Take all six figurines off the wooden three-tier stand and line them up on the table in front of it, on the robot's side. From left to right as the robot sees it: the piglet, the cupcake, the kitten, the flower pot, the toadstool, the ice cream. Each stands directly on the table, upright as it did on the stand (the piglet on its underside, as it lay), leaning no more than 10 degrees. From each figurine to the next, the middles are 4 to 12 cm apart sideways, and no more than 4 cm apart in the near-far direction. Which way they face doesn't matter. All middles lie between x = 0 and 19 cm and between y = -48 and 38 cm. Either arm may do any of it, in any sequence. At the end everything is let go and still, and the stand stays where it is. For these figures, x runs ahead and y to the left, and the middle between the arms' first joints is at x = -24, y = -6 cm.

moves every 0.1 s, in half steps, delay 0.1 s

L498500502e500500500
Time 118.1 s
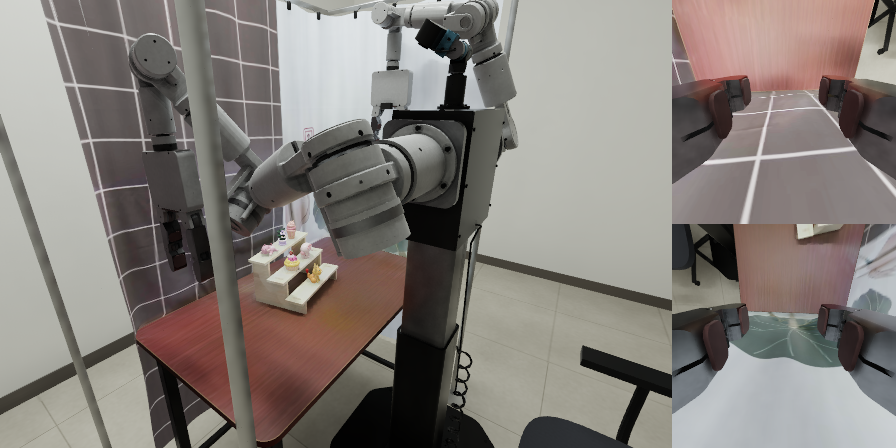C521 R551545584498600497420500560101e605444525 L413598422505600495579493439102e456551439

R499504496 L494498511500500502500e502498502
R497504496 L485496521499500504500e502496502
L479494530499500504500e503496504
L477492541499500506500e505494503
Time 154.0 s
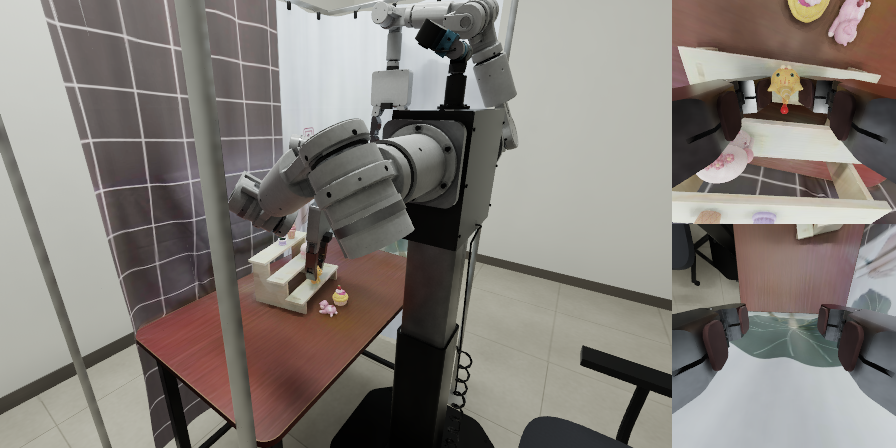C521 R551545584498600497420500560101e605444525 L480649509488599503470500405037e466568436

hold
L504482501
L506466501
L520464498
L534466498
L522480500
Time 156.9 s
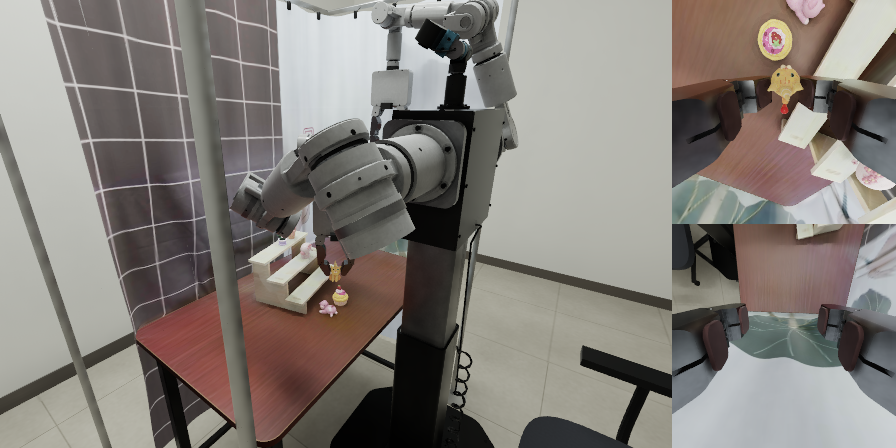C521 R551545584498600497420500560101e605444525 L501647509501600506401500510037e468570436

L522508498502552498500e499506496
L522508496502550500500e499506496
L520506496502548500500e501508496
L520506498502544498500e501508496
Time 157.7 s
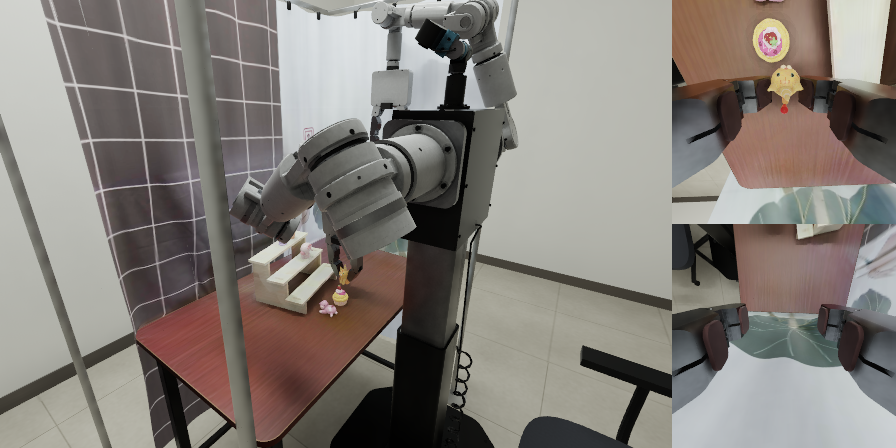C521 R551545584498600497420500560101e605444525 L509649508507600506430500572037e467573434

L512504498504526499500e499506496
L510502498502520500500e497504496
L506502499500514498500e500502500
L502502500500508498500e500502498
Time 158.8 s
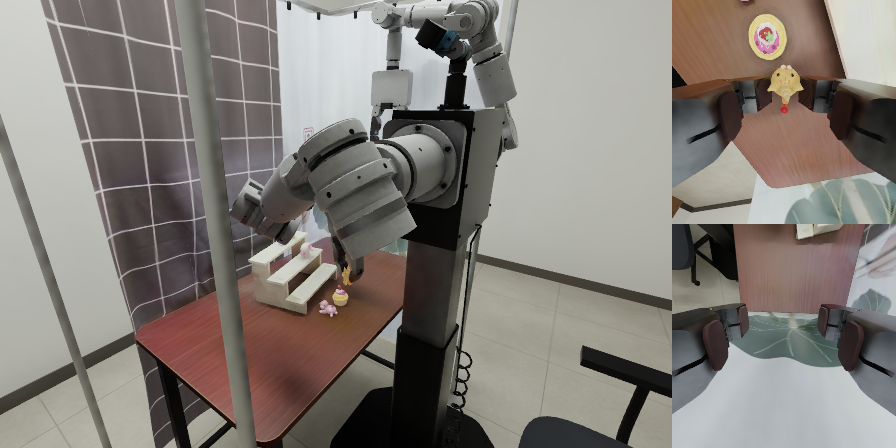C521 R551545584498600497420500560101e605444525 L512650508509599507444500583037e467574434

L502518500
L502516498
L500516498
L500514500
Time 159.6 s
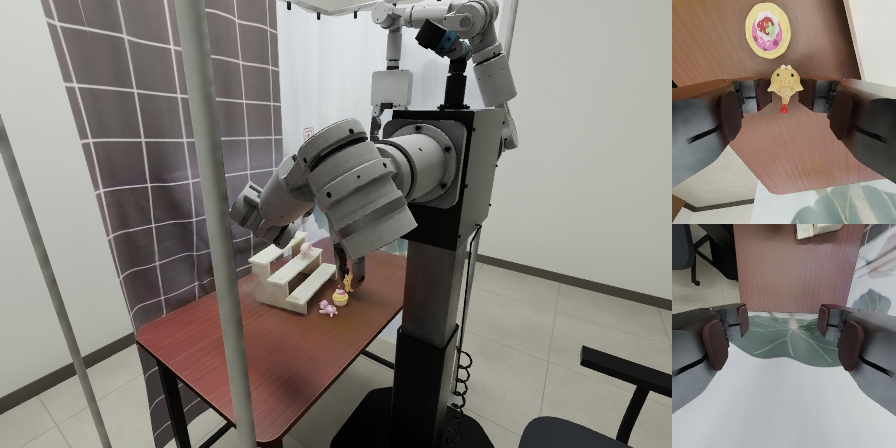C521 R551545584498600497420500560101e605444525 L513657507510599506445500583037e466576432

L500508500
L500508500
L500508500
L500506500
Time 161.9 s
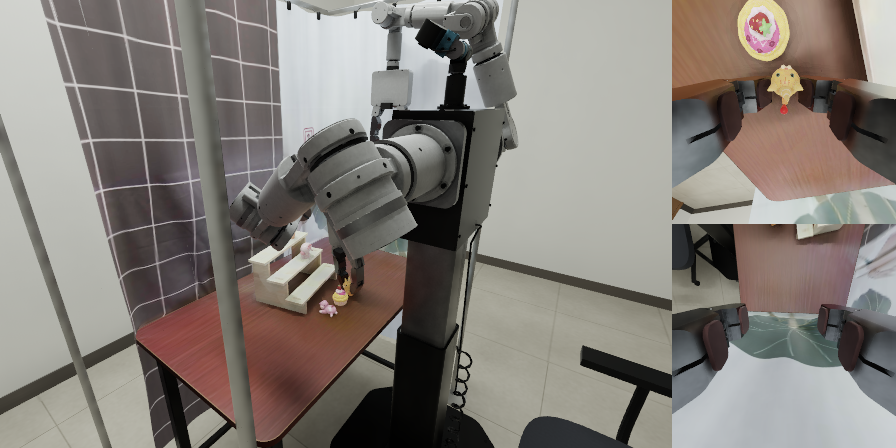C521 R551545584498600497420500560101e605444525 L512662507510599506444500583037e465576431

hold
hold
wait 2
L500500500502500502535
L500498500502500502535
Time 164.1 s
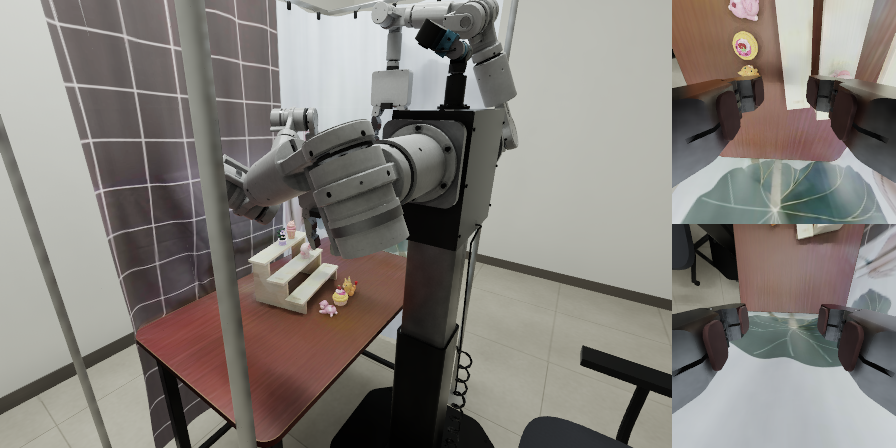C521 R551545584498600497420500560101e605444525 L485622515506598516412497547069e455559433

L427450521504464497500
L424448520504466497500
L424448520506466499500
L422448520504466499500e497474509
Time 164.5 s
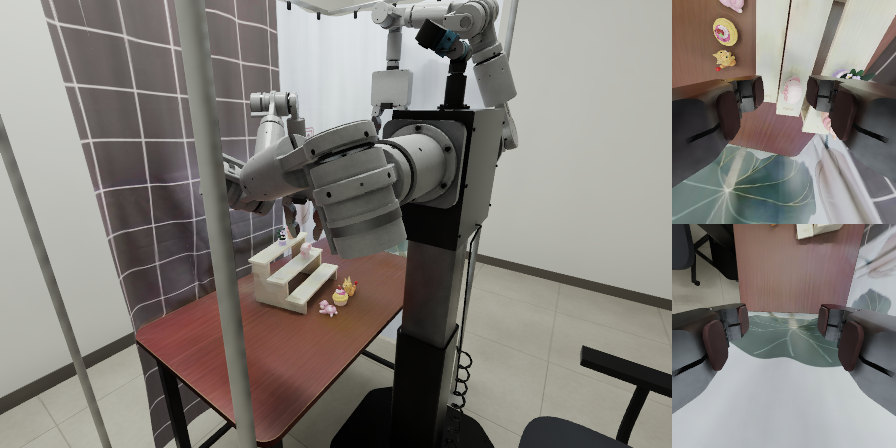C521 R551545584498600497420500560101e605444525 L469611519502598521402498521069e453553434

L422448520504466497500e504470513
L429448521504466497500
L434454520504470499500
L442460517504474499500
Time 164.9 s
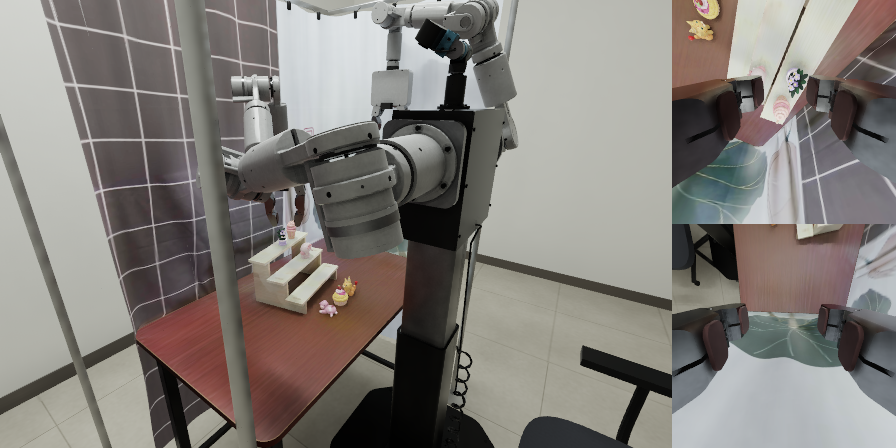C521 R551545584498600497420500560101e605444525 L453601523498597523400499496069e453547435

L469478508502486500500
L494494501e509500506
Le509506506
hold
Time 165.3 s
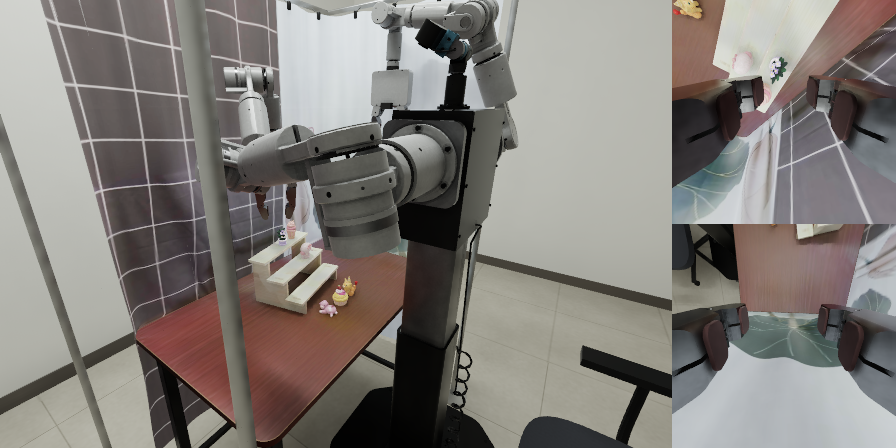C521 R551545584498600497420500560101e605444525 L447598524496597524401499488069e453544436

hold
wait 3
L502510500
L504522499
L506528499
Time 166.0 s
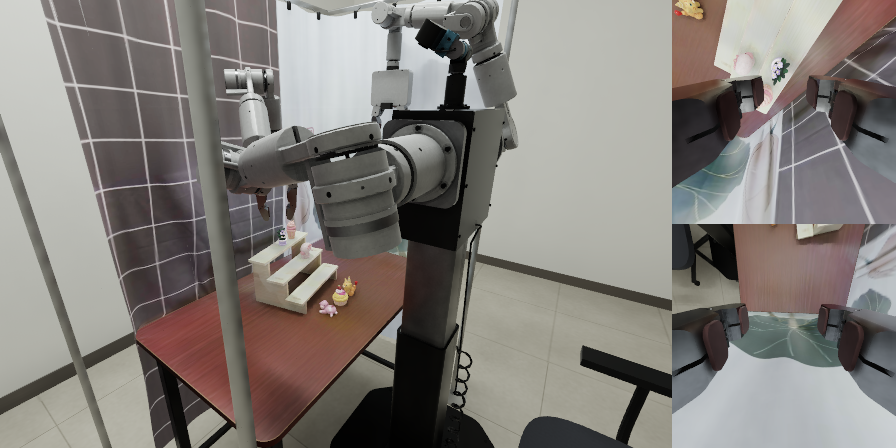C521 R551545584498600497420500560101e605444525 L449600524496597524401499489069e453546436

L506528499
L506528497e515532503
L506530497e517534503
L510528500
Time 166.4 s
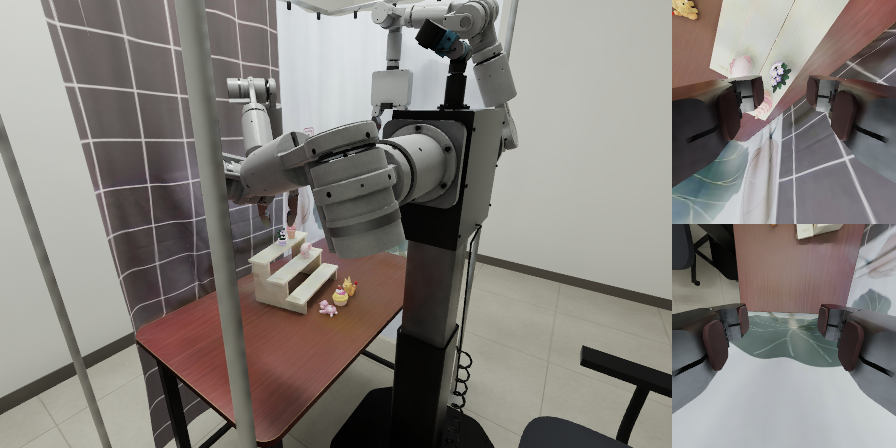C521 R551545584498600497420500560101e605444525 L449606524496597524401499488069e454551436

L506524501
L504522499
L502522500
L500520500
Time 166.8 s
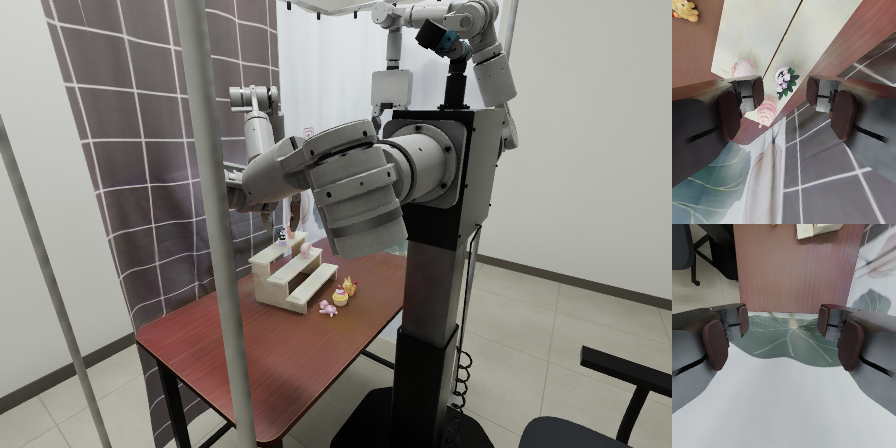C521 R551545584498600497420500560101e605444525 L451611524497597524401499489069e455556435

L500518498
L500516498
L500514500
L500512500
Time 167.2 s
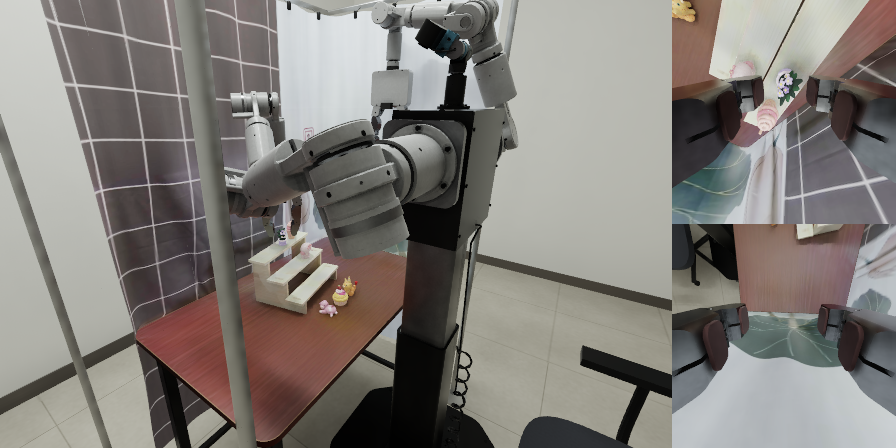C521 R551545584498600497420500560101e605444525 L451614524497597524401499489069e456558434

L500512500
L500512500
L500510500
L500508500
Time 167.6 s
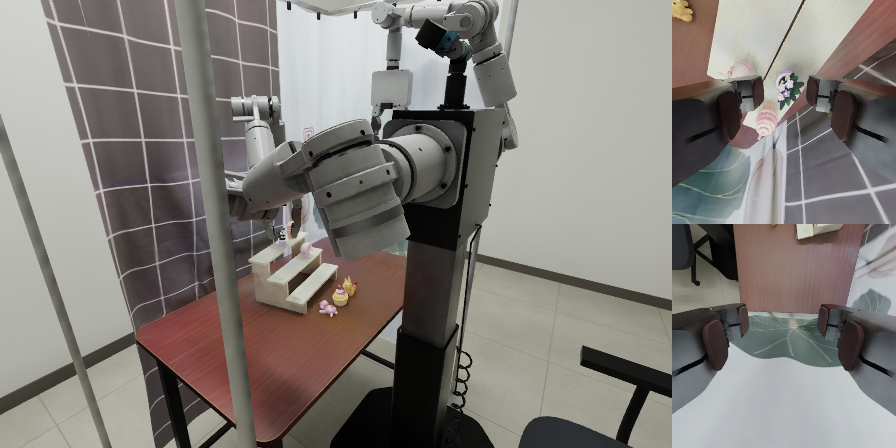C521 R551545584498600497420500560101e605444525 L451616524497597524401499489069e456560434

L500508500
L500508500e509508503
L500506500
L502506500
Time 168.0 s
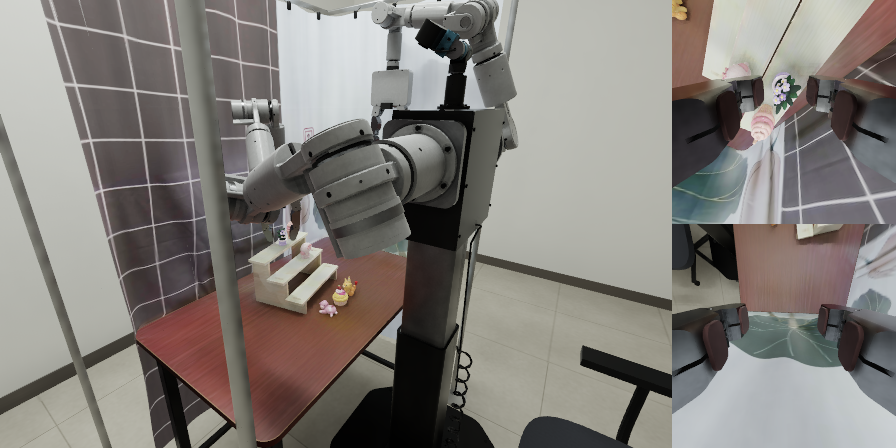C521 R551545584498600497420500560101e605444525 L450618524496597523401498488069e456561434

L502504500
L500504500
L500504500
L500506500
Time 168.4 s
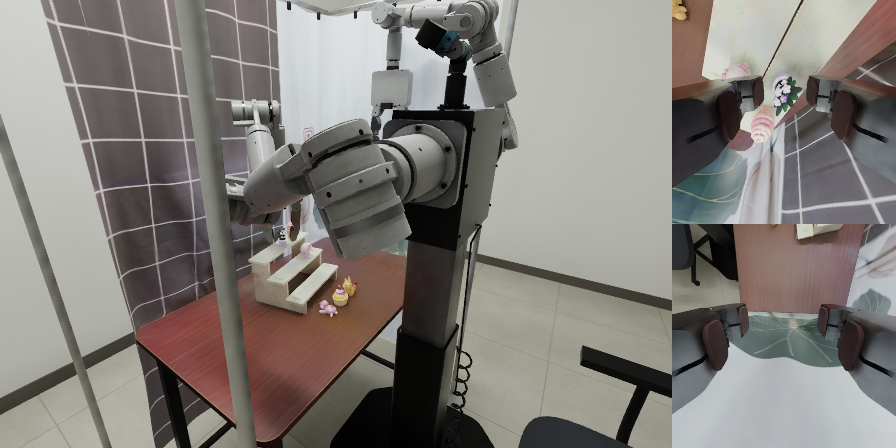C521 R551545584498600497420500560101e605444525 L450619524496597523401499488069e456562433

L500506500
L500504500
L500504500
L500504500
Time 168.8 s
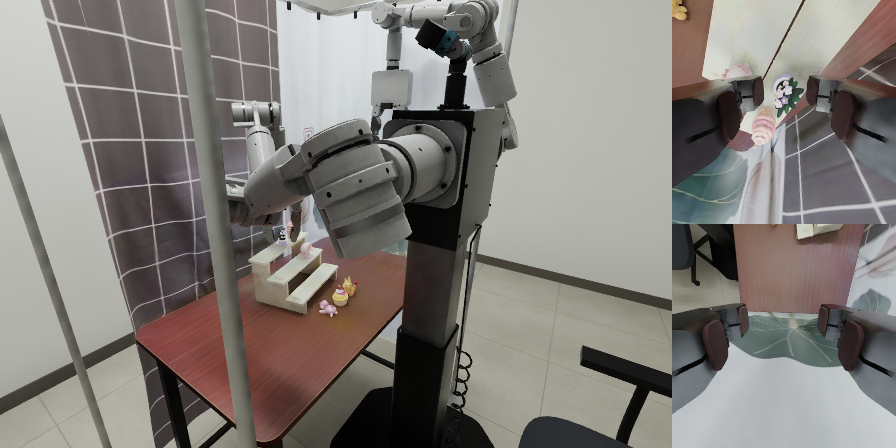C521 R551545584498600497420500560101e605444525 L451620524496597524401499488069e457563433

L500506500
L500506500
hold
hold
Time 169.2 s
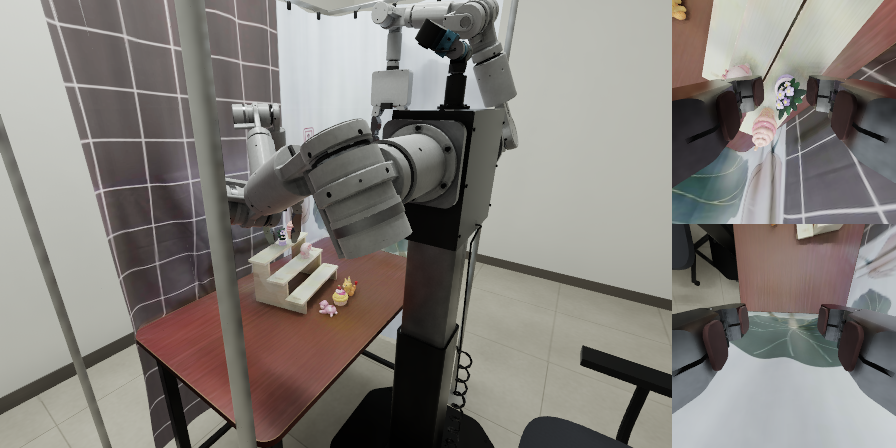C521 R551545584498600497420500560101e605444525 L451621524496597524401499488069e457563433

hold
hold
L500500500500500498470
L500500500500500498470
hold
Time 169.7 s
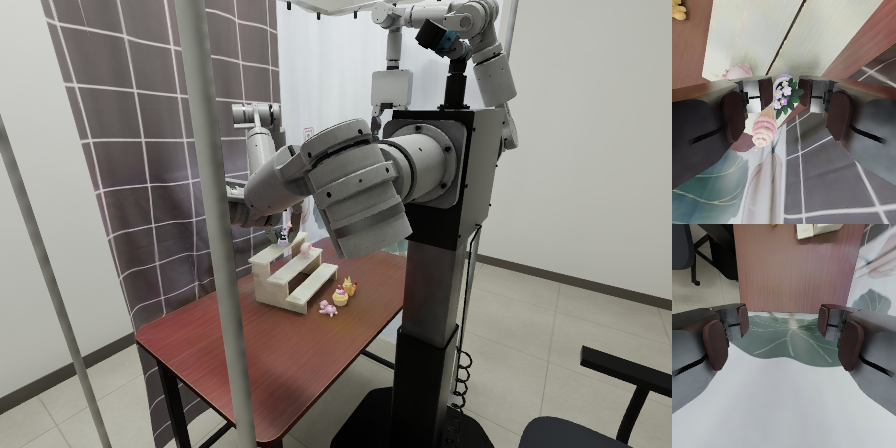C521 R551545584498600497420500560101e605444525 L451621524496597524401499489035e457563433

hold
L500500500500500500505
L500498500500500500505
hold
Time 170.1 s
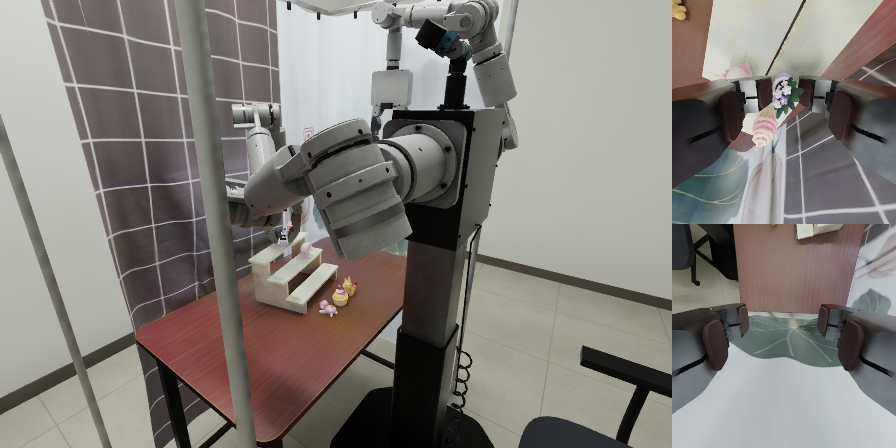C521 R551545584498600497420500560101e605444525 L451621524496597524401499489037e457563434

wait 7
L506482499
L514462498
L538452497
L565446499
L577446498
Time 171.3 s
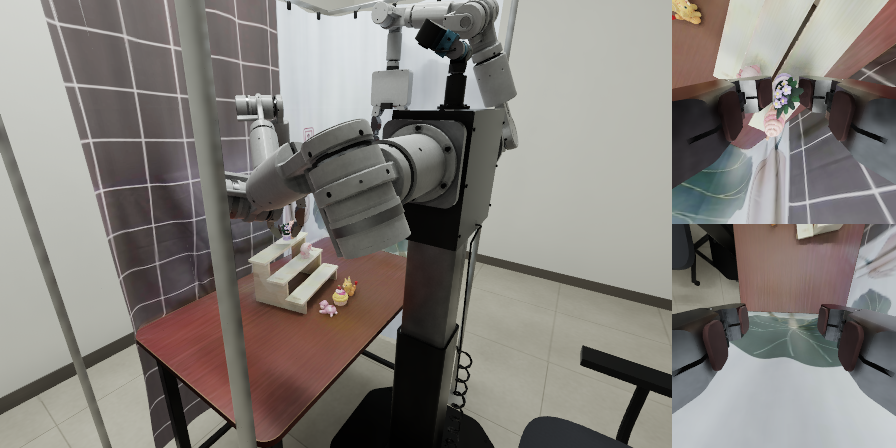C521 R551545584498600497420500560101e605444525 L459612523497597523401500488037e459559437

L579448498
L567456498
L555462498
L531480501
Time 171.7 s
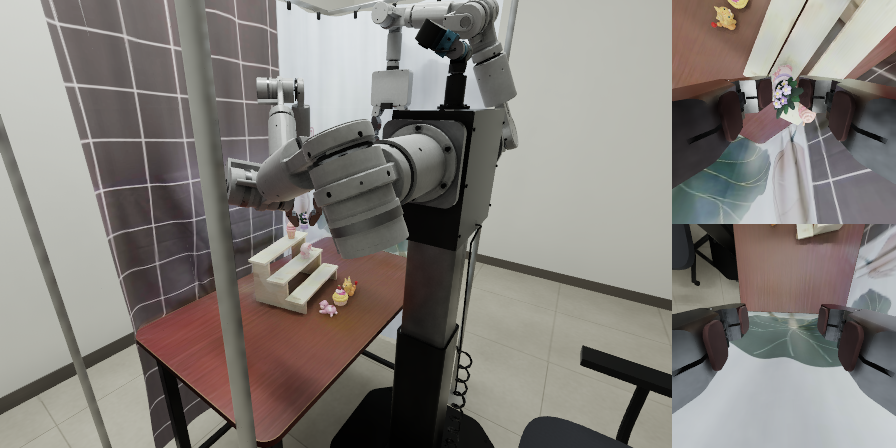C521 R551545584498600497420500560101e605444525 L474602522497597523401500488037e465555441

L509494503
hold
hold
L503508504500502502500e500504498
L514530512501506504500e501514496
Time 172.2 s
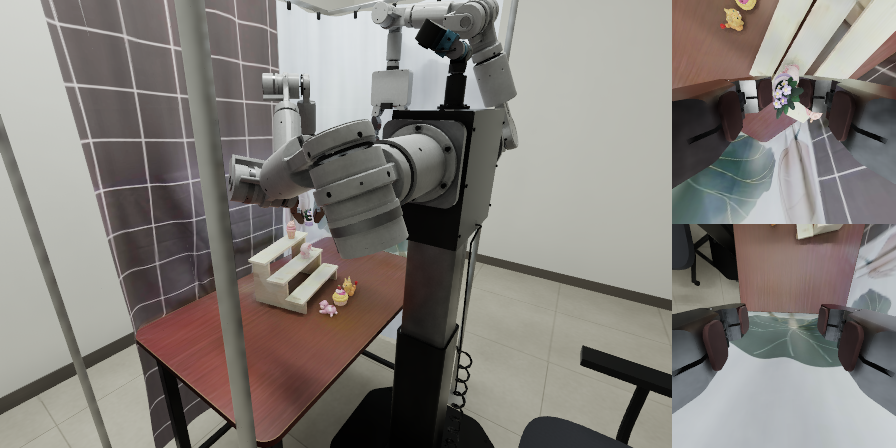C521 R551545584498600497420500560101e605444525 L475602522497597523401499489037e467555442

L532560521501512506500e501528492
L553586525501516506500e501540486
L573608519501522506500e501548482
L593626508501526504500e502552477
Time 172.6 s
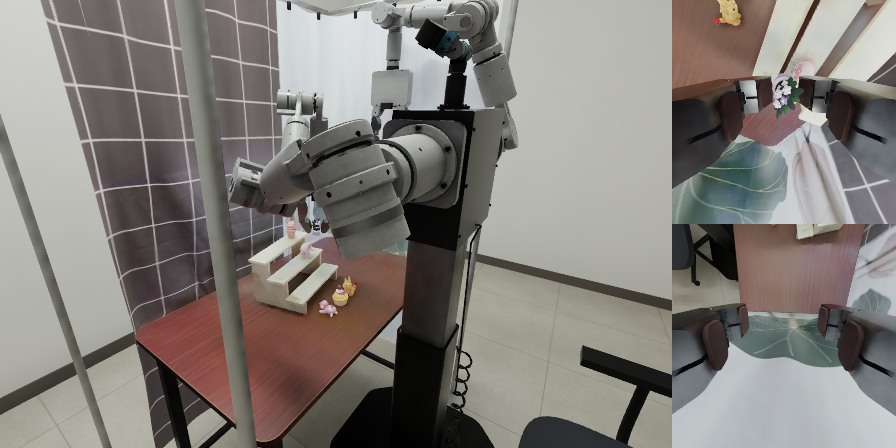C521 R551545584498600497420500560101e605444525 L486619528495596526400494502037e467562439

L606636493498526500500e502552475
L614638478496526499500e504550477
L613630463495522497500e504546477
L604612455495520495500e502540477
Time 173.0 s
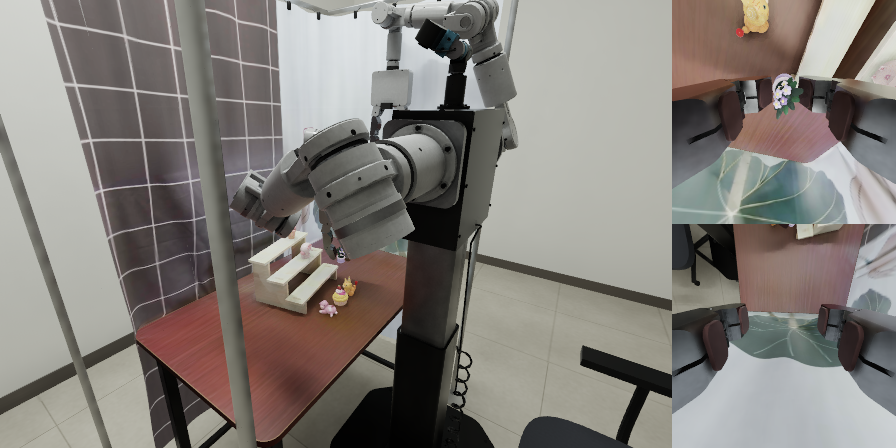C521 R551545584498600497420500560101e605444525 L510647525501597525402496520037e467571435

L580584457497516494500e501530482
L546552471497508496500e500518488
L514520487e501506496
L504502497
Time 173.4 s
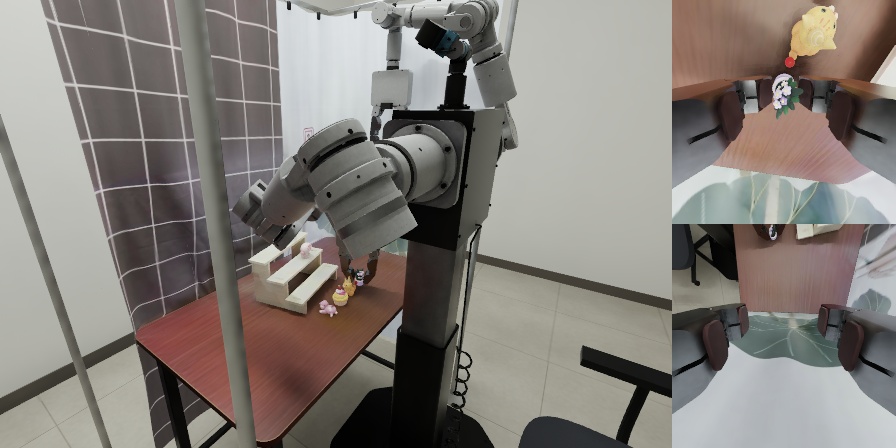C521 R551545584498600497420500560101e605444525 L521659519505597523404499528037e468576432

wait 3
L500504500
L500506500
L500506500
L500506500
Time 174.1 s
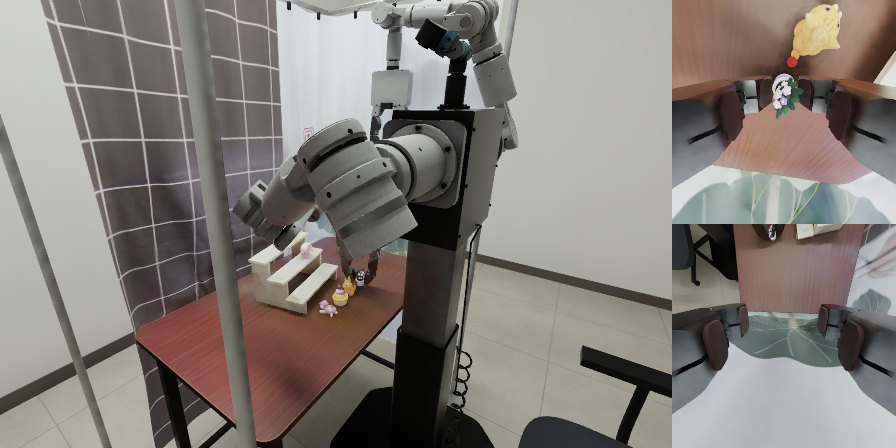C521 R551545584498600497420500560101e605444525 L522660519506597523404499528037e468577432

L500506500
L500506500
L500506500
L500504500
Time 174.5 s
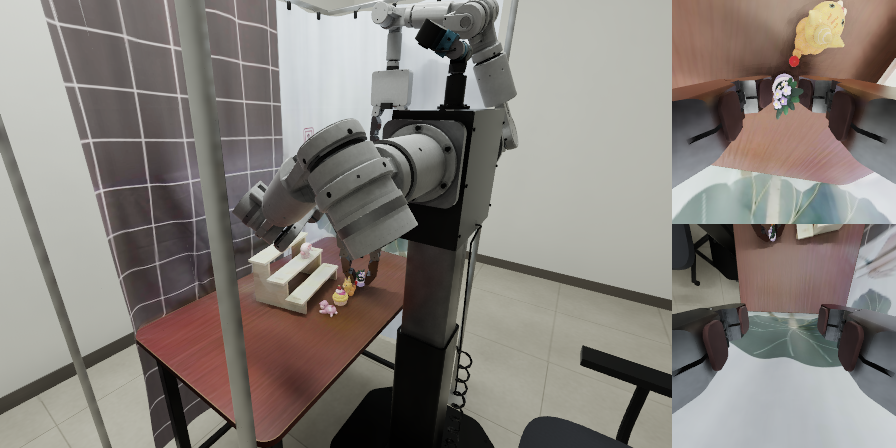C521 R551545584498600497420500560101e605444525 L522661519506597523404499528037e468577432

L500504498
L500506498
L500506500e492492499
L500504500e492492501
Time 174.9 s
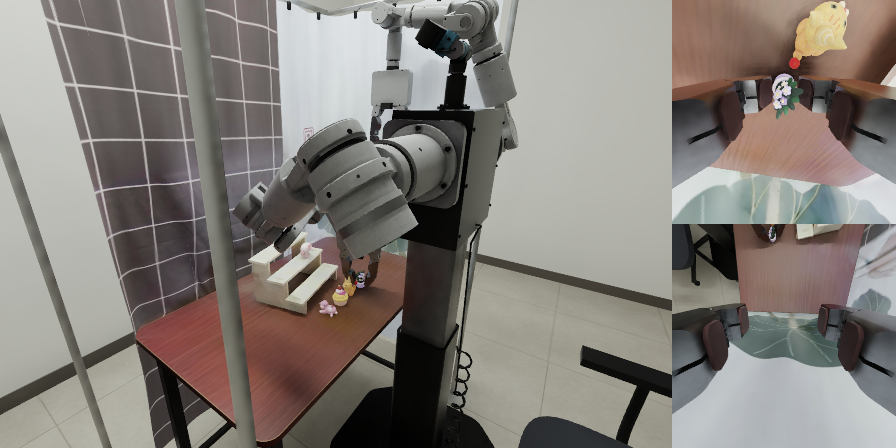C521 R551545584498600497420500560101e605444525 L523663518506597523404500528037e468578431

L496504501
L498504500
L500504498
hold
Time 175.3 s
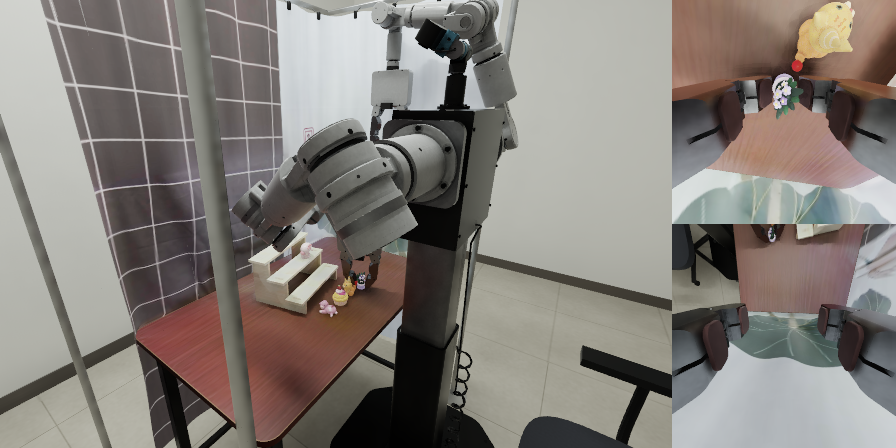C521 R551545584498600497420500560101e605444525 L523663519506597523404499528037e467577431

hold
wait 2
L500500500500500500536
L500500500500500500536
L500500500500500500509
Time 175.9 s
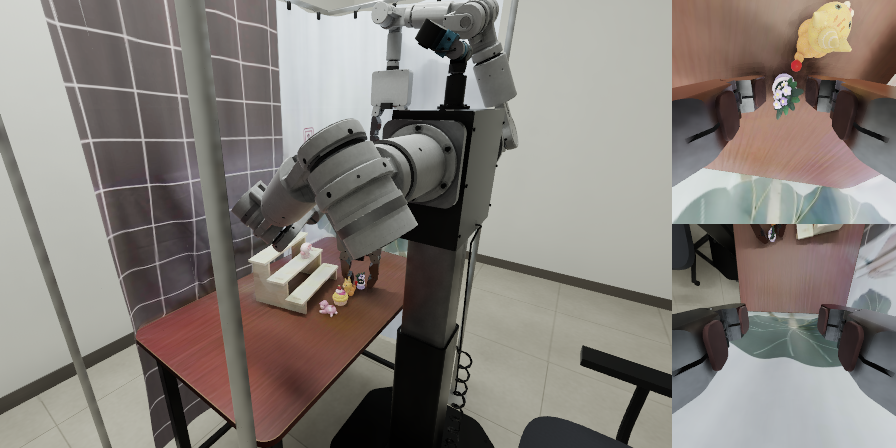C521 R551545584498600497420500560101e605444525 L523663519506597523404499528073e467577431

hold
hold
hold
L498466500
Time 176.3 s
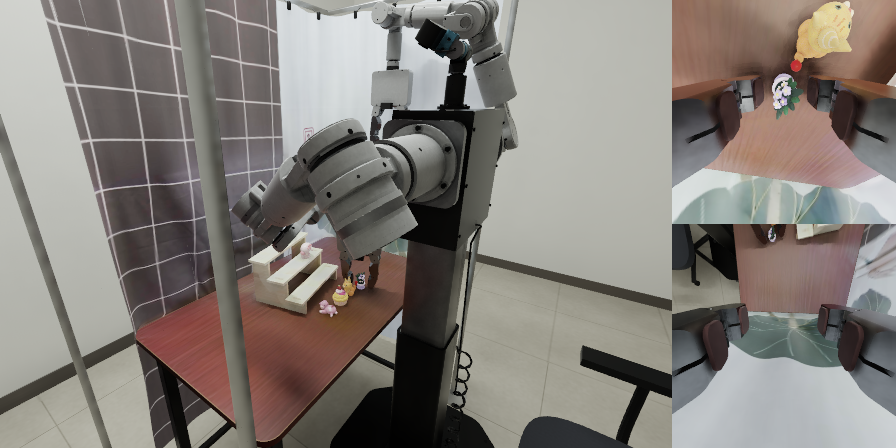C521 R551545584498600497420500560101e605444525 L523663519506597523404499528069e467576432

L494430501
L481424506502486500500
L469430508506472499500
L461440509506468499500
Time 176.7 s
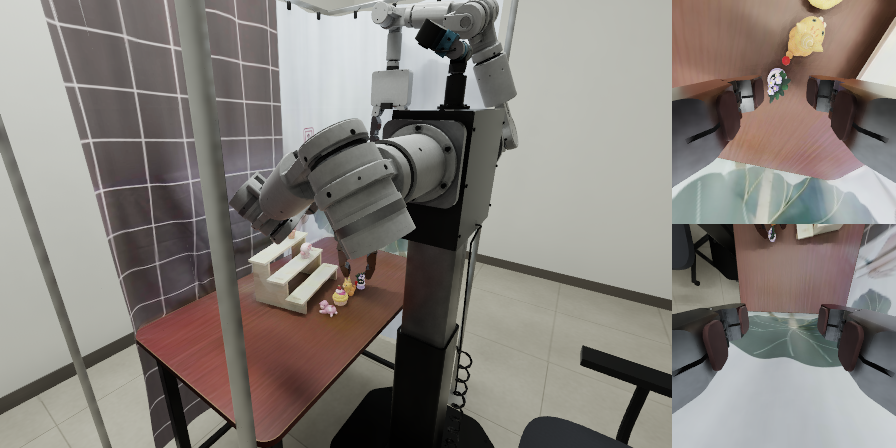C521 R551545584498600497420500560101e605444525 L519649519504597525402500517071e465572433

L453448508504466499500
L446456508506464499500
L445458508506464499500
L445460508504466499500
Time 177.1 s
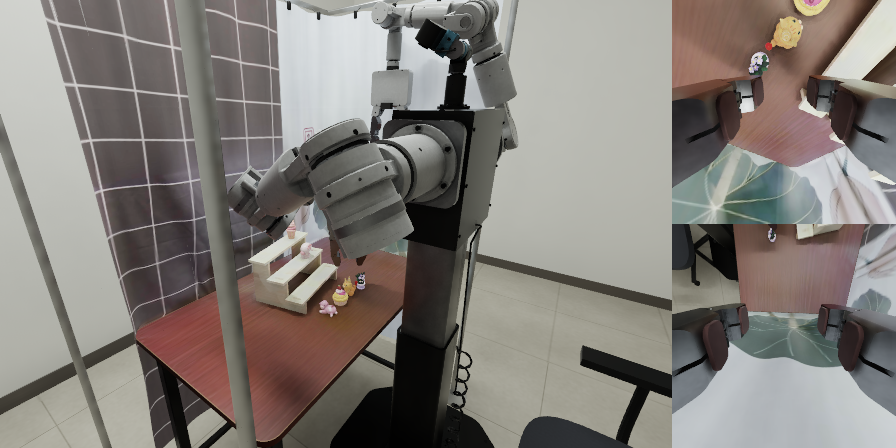C521 R551545584498600497420500560101e605444525 L508639520498596528401501489070e463569434

L445462510506466497500e500500500
L445462510506464497500e500502500
L445462508506464499500
L445460508506466499500
